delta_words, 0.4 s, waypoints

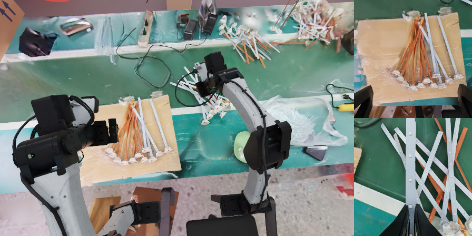R 107 701 429, -22 89 39, 88 2 47, 9. L -244 522 177, -3 88 47, 100 -1 10, 98. Camera 829, -1 93 38, 100 1 0

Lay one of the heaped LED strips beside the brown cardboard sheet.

R left 7 up 28 near 2 tipaway 3 ccw 2 tipleft 1 close 6 L right 0
